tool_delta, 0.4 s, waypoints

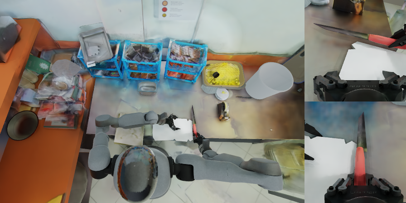R 363 1261 191, -5 75 66, 100 0 9, 25. L 238 1276 276, 81 58 0, 13 -18 -97, 102. Camera 1289, 0 94 35, 100 0 0

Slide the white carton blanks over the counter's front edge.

R500500500500501500485 L497519487501501499500
